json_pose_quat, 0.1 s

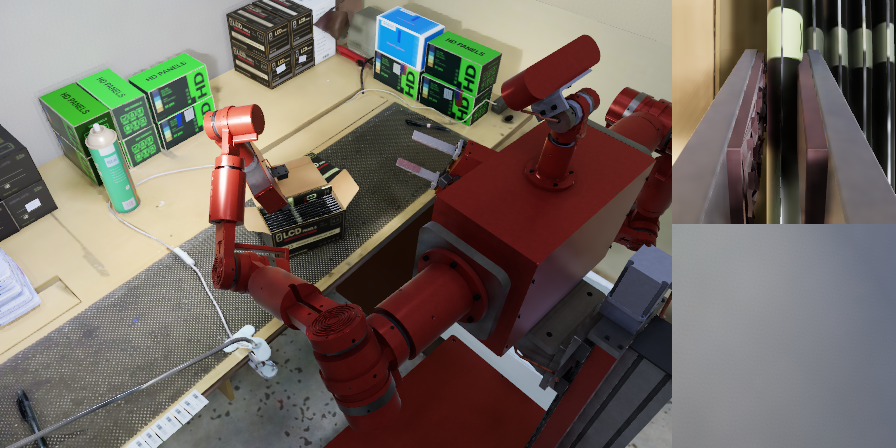R 354 -117 215, 80 52 30, -36 1 93, 94. L 503 124 105, -2 -42 -91, -95 28 -11, 8. Camera -249 627 977, 52 -45 -72, -66 -75 0
{"right": {"position": [0.354, -0.117, 0.215], "rotation": [0.454, 0.228, 0.546, 0.667], "gripper": 0.094}, "left": {"position": [0.503, 0.124, 0.105], "rotation": [0.132, 0.574, -0.790, 0.169], "gripper": 0.008}}

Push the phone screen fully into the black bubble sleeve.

{"left": {"position": [0.503, 0.124, 0.103], "rotation": [0.134, 0.574, -0.790, 0.168], "gripper": 0.023}}
